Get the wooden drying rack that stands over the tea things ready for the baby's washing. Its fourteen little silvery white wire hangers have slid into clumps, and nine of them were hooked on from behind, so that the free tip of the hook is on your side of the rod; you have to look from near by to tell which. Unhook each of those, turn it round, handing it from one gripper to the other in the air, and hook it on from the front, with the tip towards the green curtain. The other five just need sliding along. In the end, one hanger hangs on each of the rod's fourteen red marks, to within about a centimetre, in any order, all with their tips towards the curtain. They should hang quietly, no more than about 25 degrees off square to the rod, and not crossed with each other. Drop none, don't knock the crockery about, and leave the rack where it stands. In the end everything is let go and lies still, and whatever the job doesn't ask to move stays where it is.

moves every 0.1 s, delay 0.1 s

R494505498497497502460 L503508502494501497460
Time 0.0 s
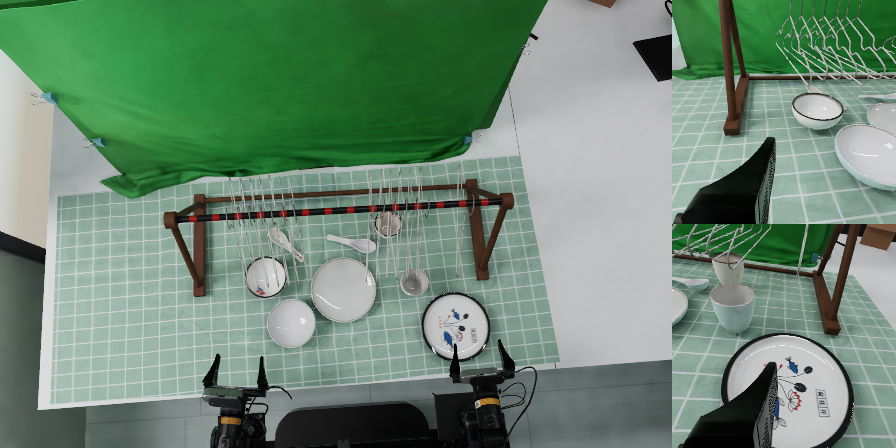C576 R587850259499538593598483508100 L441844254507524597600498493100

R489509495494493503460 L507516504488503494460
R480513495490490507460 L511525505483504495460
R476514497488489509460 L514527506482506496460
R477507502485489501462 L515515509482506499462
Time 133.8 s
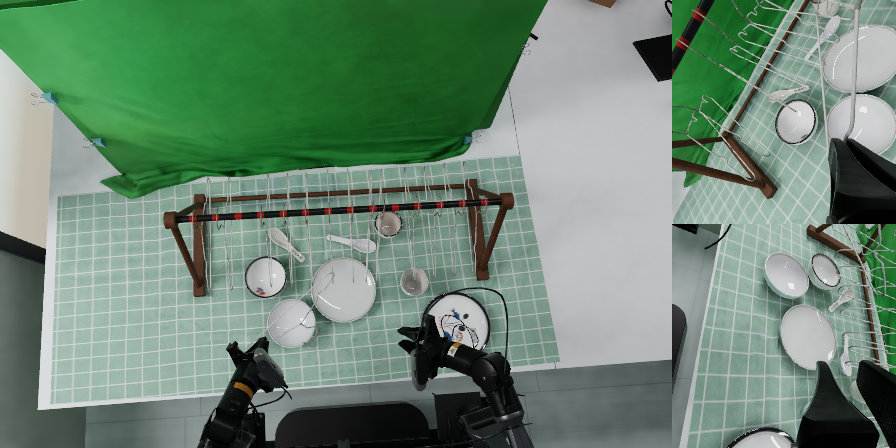C576 R538820264432567532491450586025 L467822262535565568545552427002

L573512504499538492498
L562512506501532494498
L544508507502522494498
L530506506501514496498
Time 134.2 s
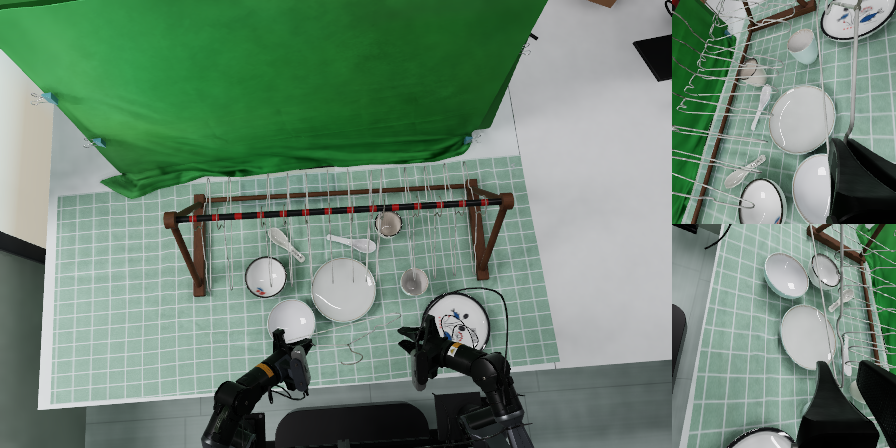C576 R538820264432567532491450586025 L486826262561563548517548414002

L516504505500506498498
L508502504
L504502504
L502502504
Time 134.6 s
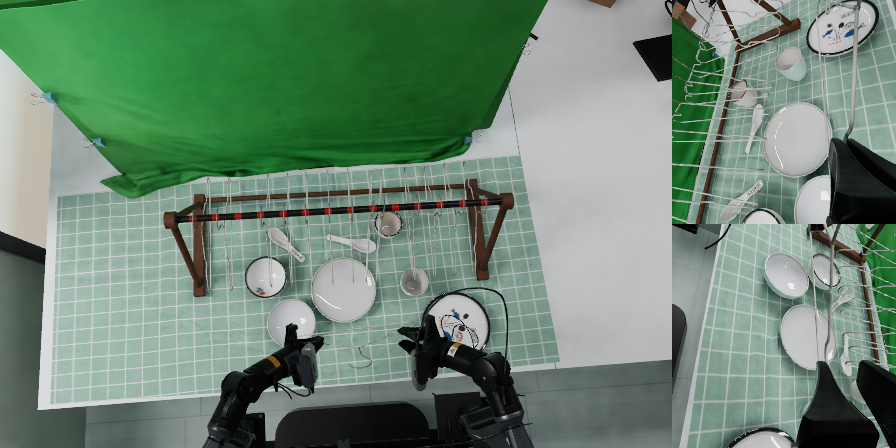C576 R538820264432567532491450586025 L491827262566562542510549413002

L502502504
L502502503
L502502503
L501501502
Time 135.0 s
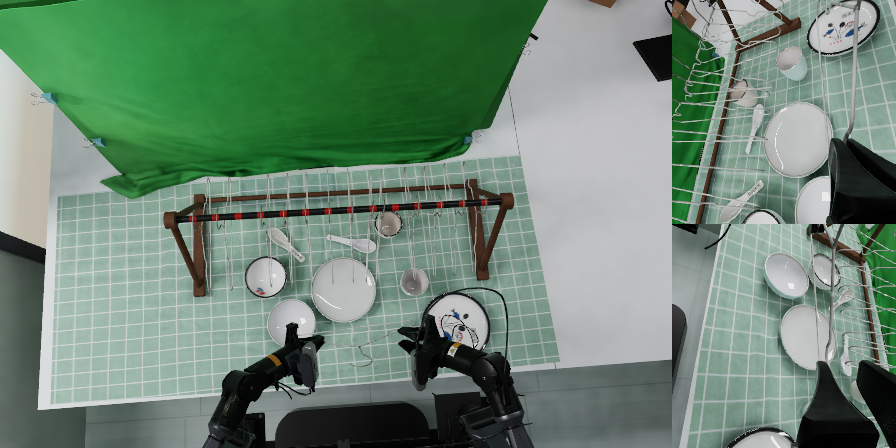C576 R538820264432567532491450586025 L492827263566562543510549413002

hold
hold
hold
hold
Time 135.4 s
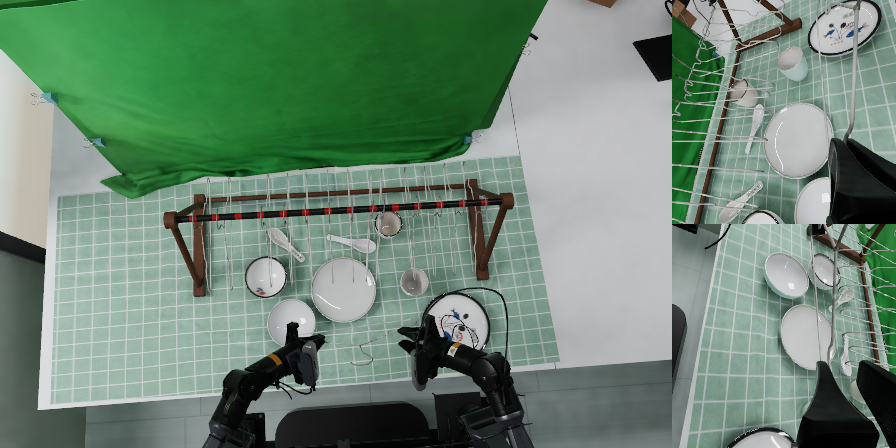C576 R538820264432567532491450586025 L492827263566562543511548413002

R493508504
R486516509
R482521511
R481522510
R486516507
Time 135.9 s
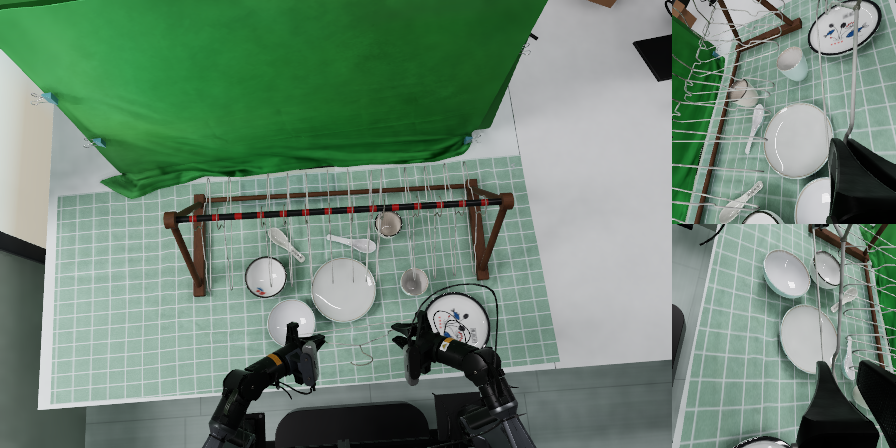C576 R533826267433568531490451587025 L492827263566562543511548413002

R491510504
R495505501
R497504500
R498503499
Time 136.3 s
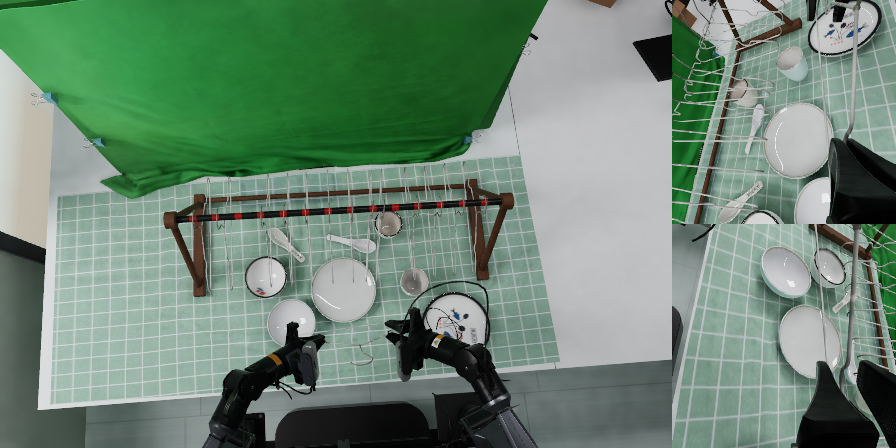C576 R531828268433567532491450586025 L492827263566562543511548413002

R499503499
R499503499499500501475
R498503499499500501475
R499502499500500501488
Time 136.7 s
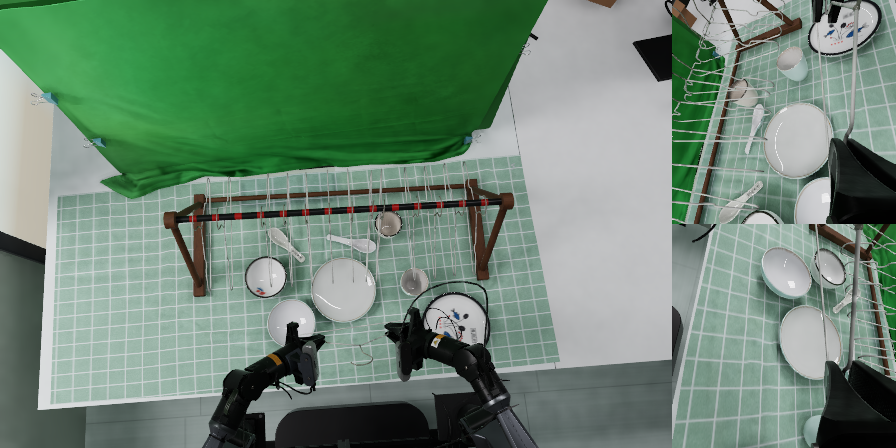C576 R531828268433567531491451586002 L492827263566562543511548413002

hold
hold
hold
hold
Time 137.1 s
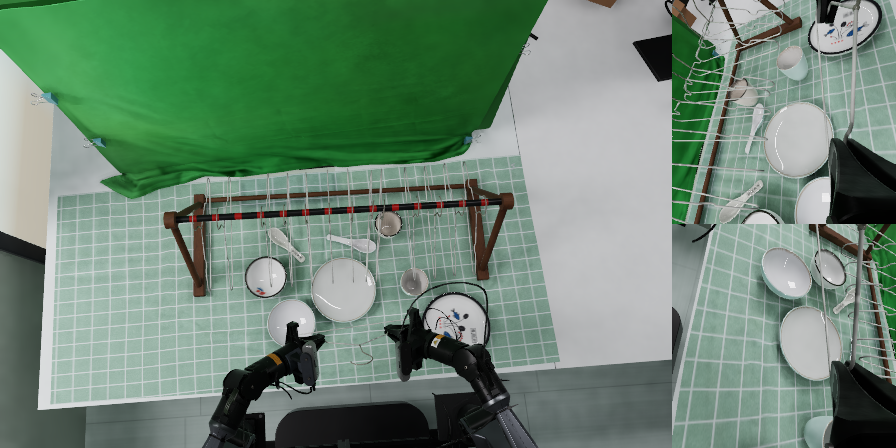C576 R531829268433567531491450586002 L492827263566562543511548413002

hold
L500500499500500499524
L500499499500500499524
L500500499500501500517
R499498501
R499498501 L495498496
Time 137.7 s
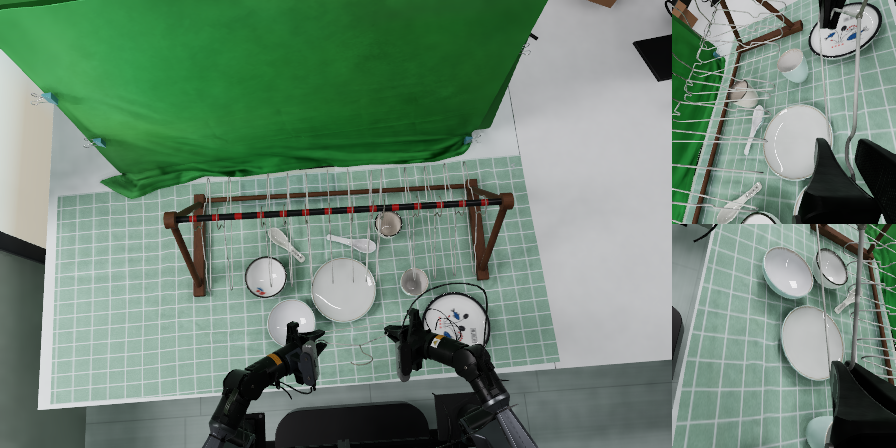C576 R531829268433567531491451587002 L492827263567561542512547413025

R500497501 L491494493
R500498501 L483486488
R500498501 L477480484
R505496501498504500498 L479483485
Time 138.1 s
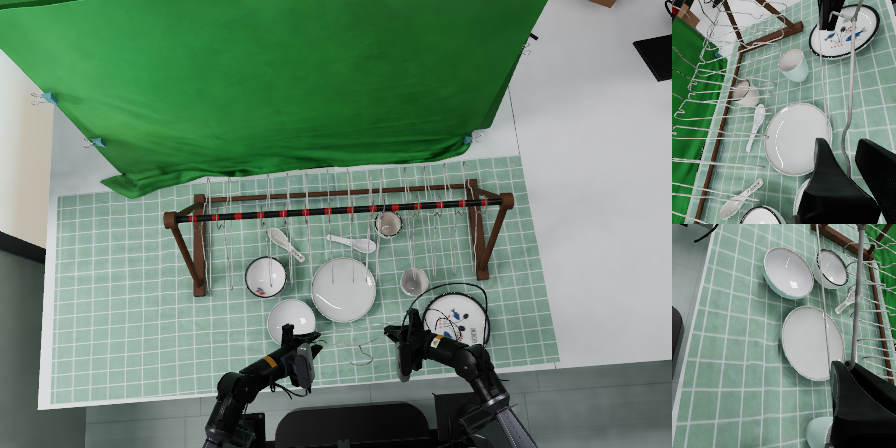C576 R531829268433567531491451587002 L488822261567560543513548413025

R511495501496509499498 L484488487
R523491499492520498498 L490496492
R534488498489530497498 L495499495
R539485498487538498498 L499503501500503503500
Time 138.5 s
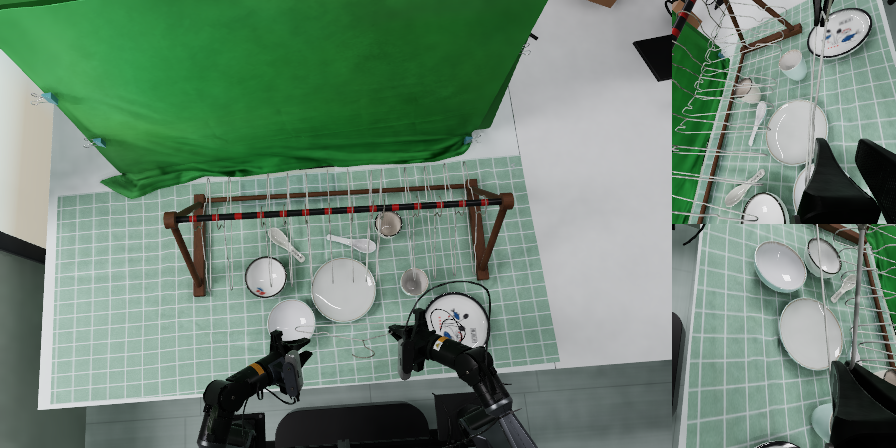C576 R536827268440570538507457590002 L484819258567561542512547413025

R540485498487542499498 L502506505500504504500
R538484501489544500498 L503508508500505505500
R536484504491545501498 L503510509500505506500
R532485510495547502498 L502508506500504505500
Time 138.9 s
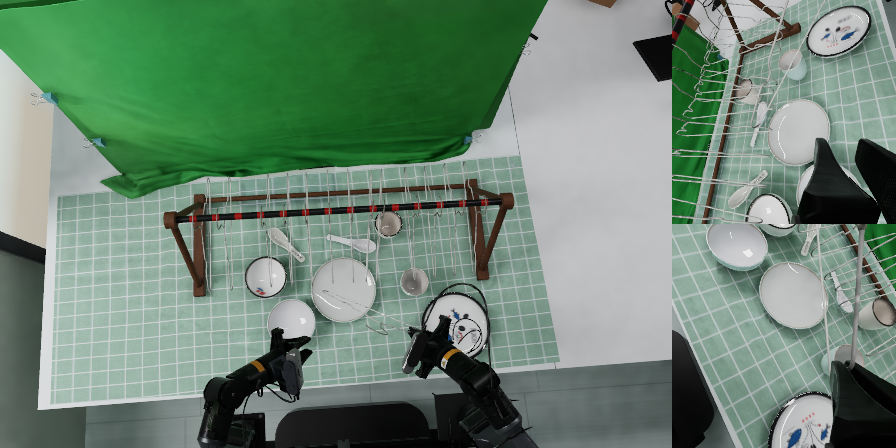C576 R546822267461577551548470583002 L485820260567562541508548413025

R529485514498549503498 L501505503500502503500
R521490520500548503498 L500504502
R514494525501545502498 L500503502
R501504534500539504498 L499503501
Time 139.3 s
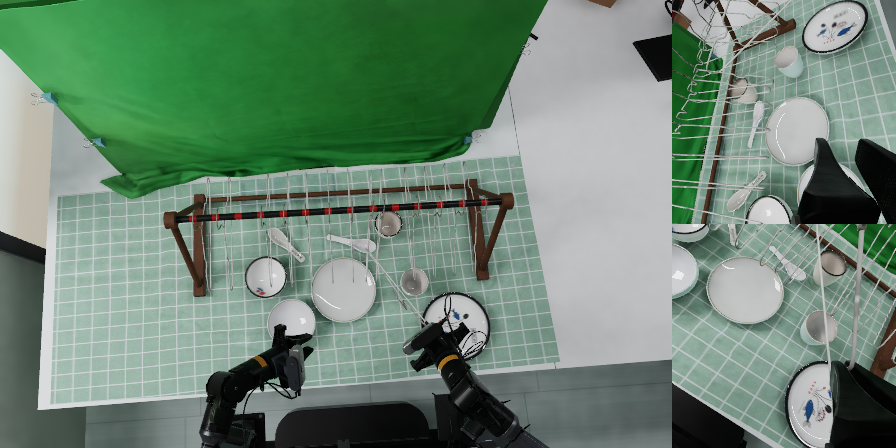C576 R552818271487577562584475548002 L485821261567563539506548412025

R491510540499533507498 L499503501
R479518554499527510498 L499502501
R473520565500523512498 L500502501
R471521571502519511498
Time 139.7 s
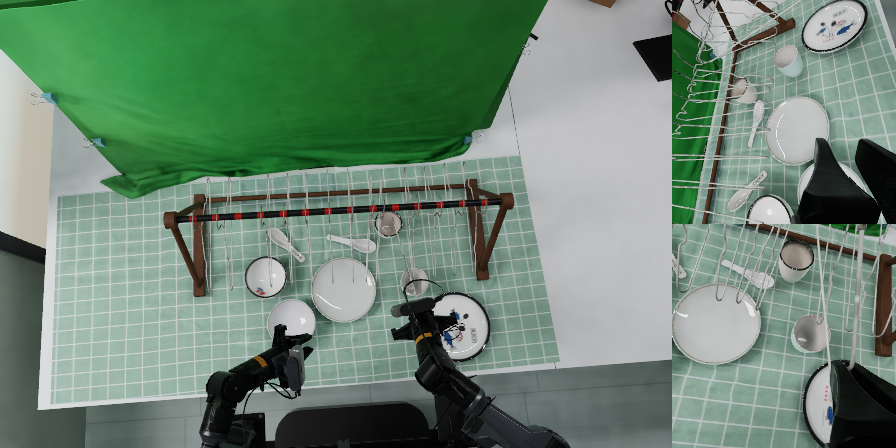C576 R545825286502580560597485518002 L485822261566564539505548413025

R474522571503516509498
R480519559503512507498
R486516549503509505498
R490511537504507503498
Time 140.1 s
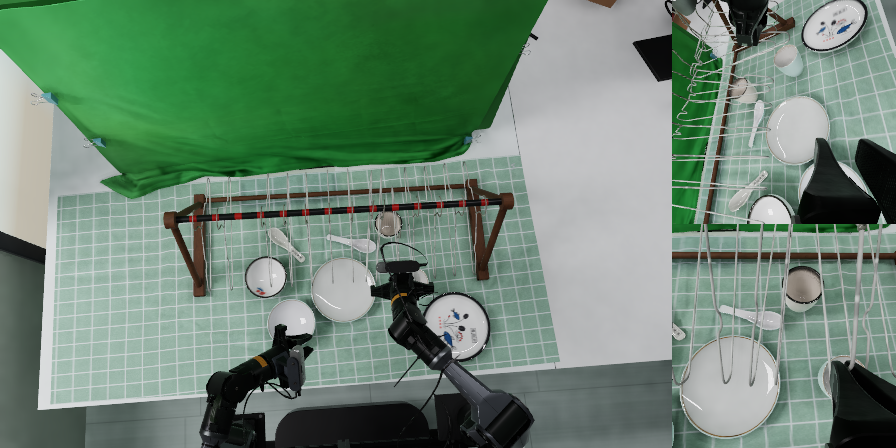C576 R537833305503580560600494502002 L485822261566564539505549413025

R493509530504505502498
R495509524504504502498
R496509522504504501498
R497508519504503501498
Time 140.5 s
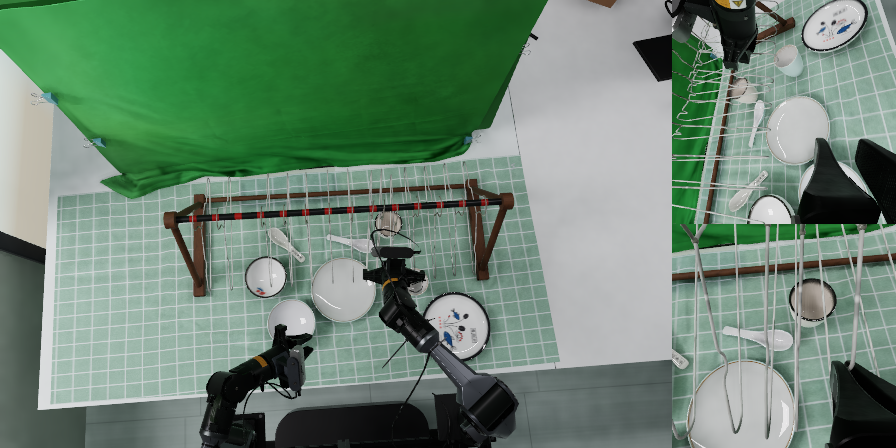C576 R534838313504579561600498496002 L485822261566564539505549413025

R497508517504503500498
R500503512503502500498
R502499509
R503497506
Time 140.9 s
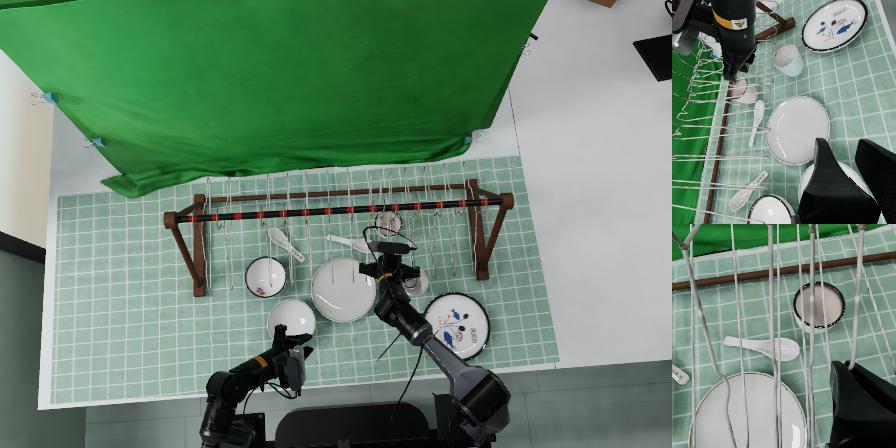C576 R532841315505578562600500492002 L485822261566564539505549413025

R503496506502499498498
R503496505502499498498
R503497505502499498498
R503497504
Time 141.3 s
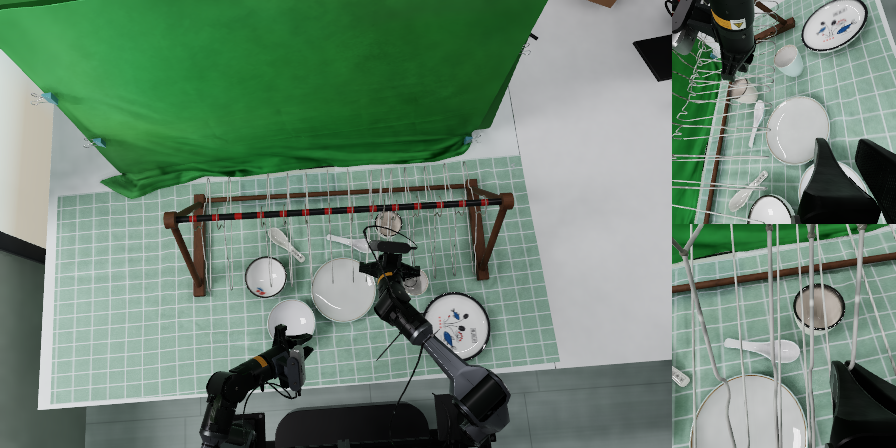C576 R533841316505578563600500492002 L485822261566564539505549413025

R502498503
R501499502
hold
hold
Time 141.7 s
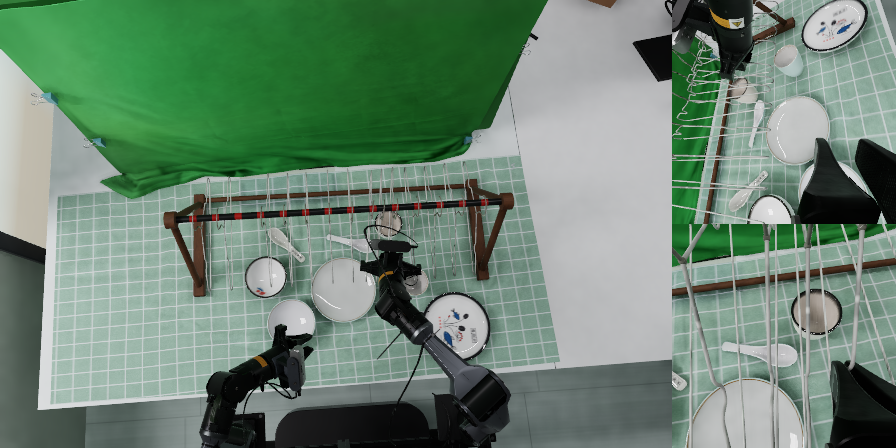C576 R533840317505577563600499493002 L485822261566564539505549413025

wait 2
R499504500
R498508500
R498508500
R499506498
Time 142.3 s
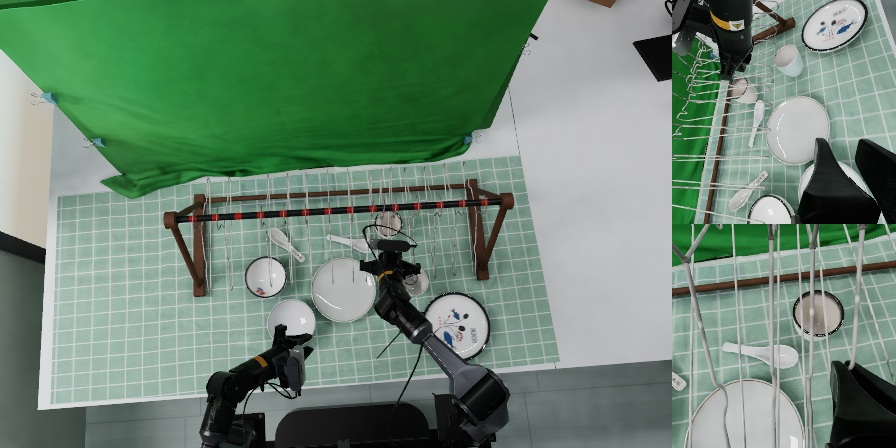C576 R533841318505577564600499494002 L485822261566564539505549413025

R500505497
R501505497
R501504497498501500514
R501504497498501500513
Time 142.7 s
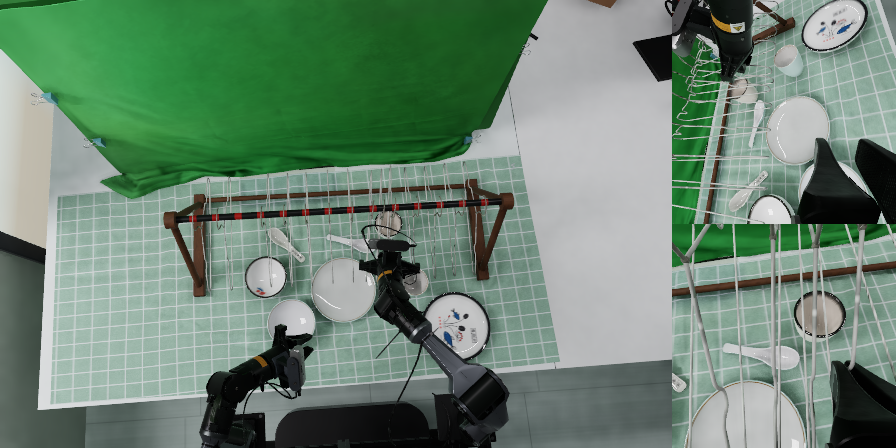C576 R533841318505577564600499494005 L485822261566564539505549413025

R500499493499501500509
R500494489
R499483485501502502500
R498472482503503504500
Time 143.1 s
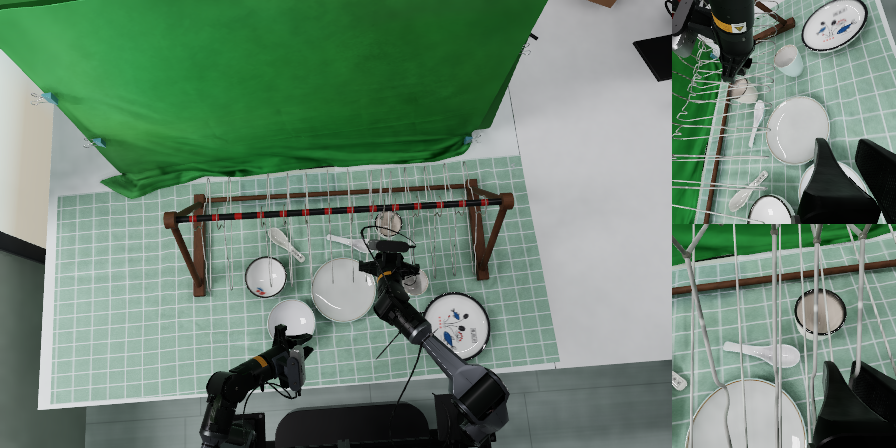C576 R532840316504576564600500494014 L485822261566564539505549413025

R491470483505503505500
R486473485507503505500
R478484489507501501500
R472492491507500498500
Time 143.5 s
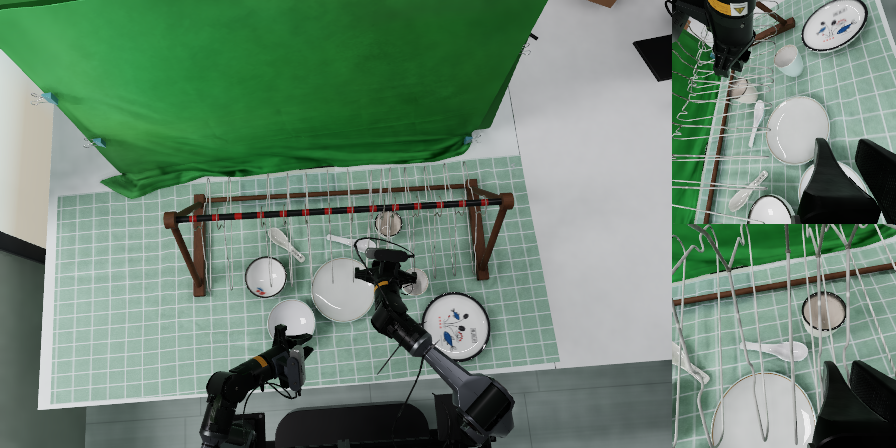C576 R527833311502572569600505492014 L485822261566564539505549413025

R477498494506500496500
R483503496504500495500
R493502499502501497500
R498499500
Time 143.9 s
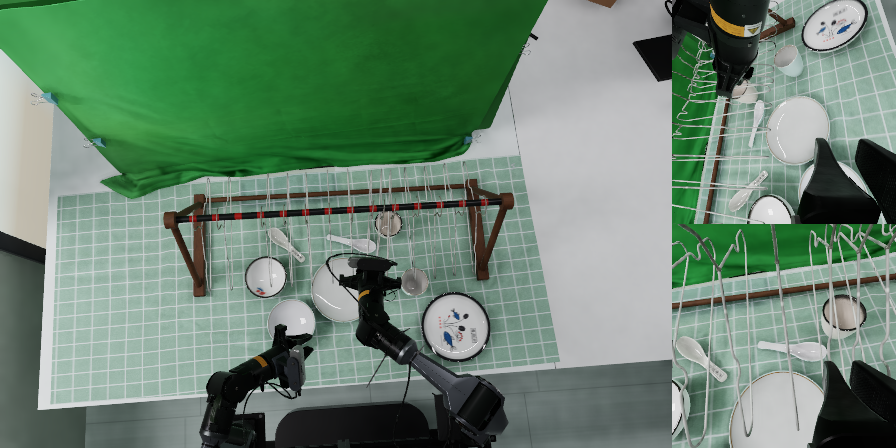C576 R520834310503569573600501495014 L485822261566564539505549413025

R501497500
R502497500
R502497500
R502497500
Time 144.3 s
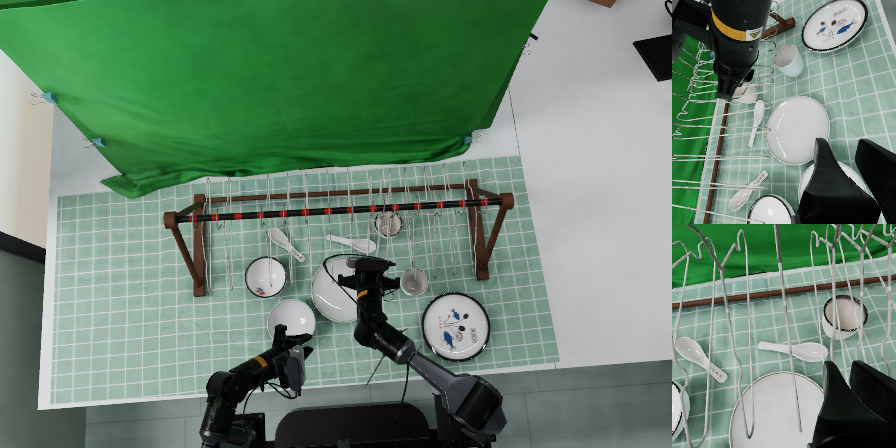C576 R520833310503568573600501494014 L485822261566564539505549413025

R501498500
hold
hold
hold
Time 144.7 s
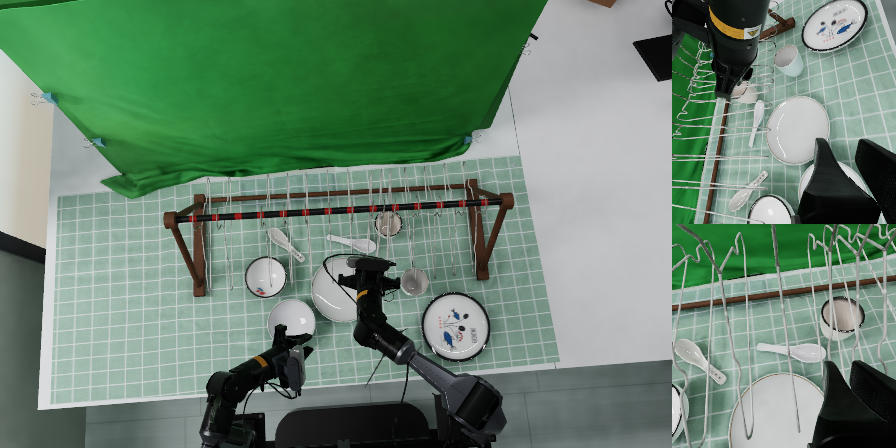C576 R520833310504568573600501493014 L485822261566564539505549413025

hold
R500508509
R501516517
R500520521
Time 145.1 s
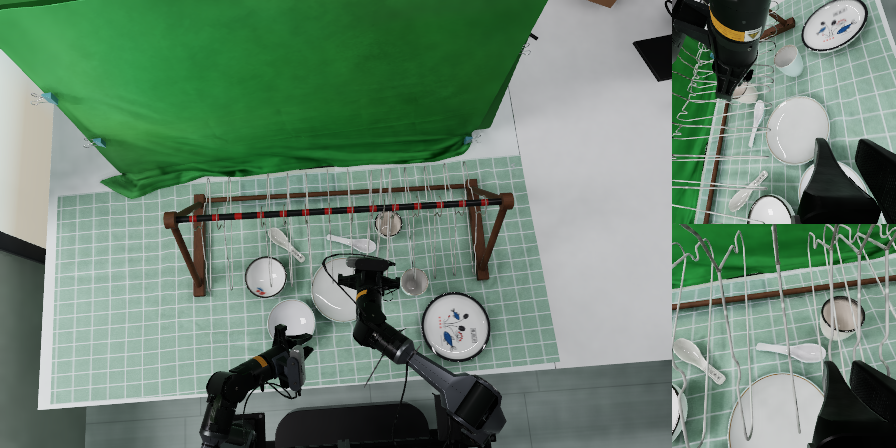C576 R520835311505569573600500493014 L485822261566564539505549413025

R501519523
R499513517
R498507512
R498502507
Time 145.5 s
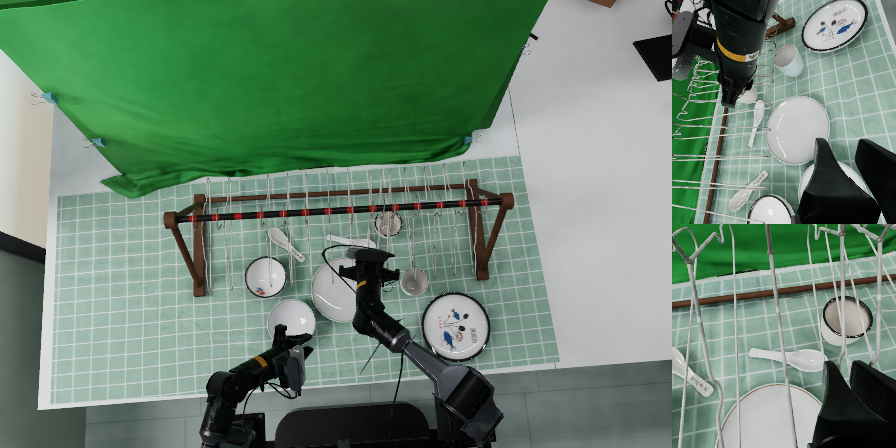C576 R521841316506569572600499493014 L485822261566564539505549413025

R498499505
R499498503
R499499503
R499499503501499501486
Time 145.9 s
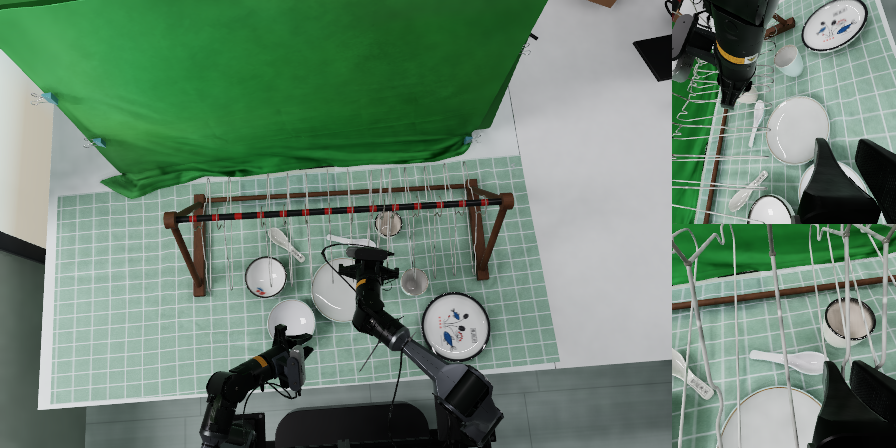C576 R520841317506569572600499493014 L485822261566564539505549413025

R499499503501499501486
R500500502
hold
R500494500
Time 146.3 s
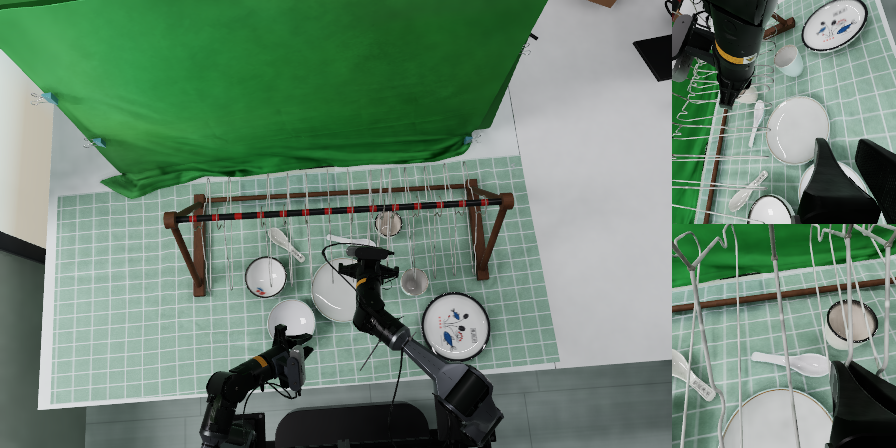C576 R520841318504568573600501494002 L485822261566564539505549413025

R501488499
R501489499
R501491499
R502494498
